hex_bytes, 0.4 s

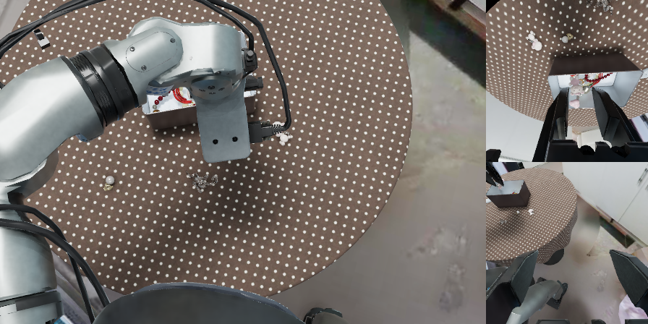R 288 526 7, -23 56 80, 97 10 21, 82. L -31 604 244, -3 98 19, -99 0 -12, 25. Camera 718, 0 97 25, 100 0 0

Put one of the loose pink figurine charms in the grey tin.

80080080080080080000075585CA717FC7B77ECFFF
